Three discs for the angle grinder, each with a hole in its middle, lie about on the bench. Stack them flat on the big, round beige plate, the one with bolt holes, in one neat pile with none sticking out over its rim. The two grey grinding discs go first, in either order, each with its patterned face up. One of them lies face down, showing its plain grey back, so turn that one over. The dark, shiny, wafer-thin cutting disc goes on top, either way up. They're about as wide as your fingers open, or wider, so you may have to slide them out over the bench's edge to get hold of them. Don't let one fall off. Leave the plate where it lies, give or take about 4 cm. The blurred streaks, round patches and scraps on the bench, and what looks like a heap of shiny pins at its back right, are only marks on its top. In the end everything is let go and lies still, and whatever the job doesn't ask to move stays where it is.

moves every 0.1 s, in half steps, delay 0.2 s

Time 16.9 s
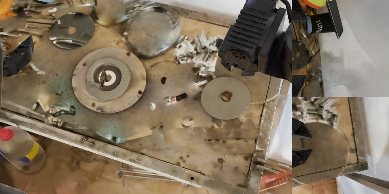C565 R546669348514596525589500454023e561607255 L431639360543528586589502455104e369612226

R500514498e515482501
R506510499
R502510500
R502510500
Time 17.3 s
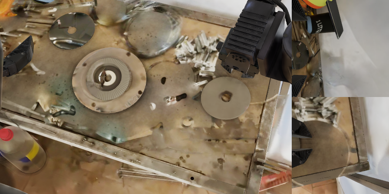C565 R547671348513596525589500454023e562606255 L431639360543528586589502455104e369612226

R500508500
R498510499e509490502
R498512499e509488502
R503510497
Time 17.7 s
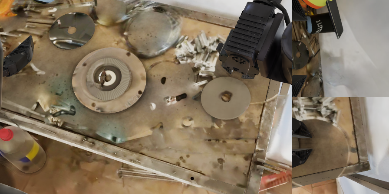C565 R547674348513596525588500453023e563605255 L431639360543528586589502455104e369612226

R501510498
R500500500
hold
hold
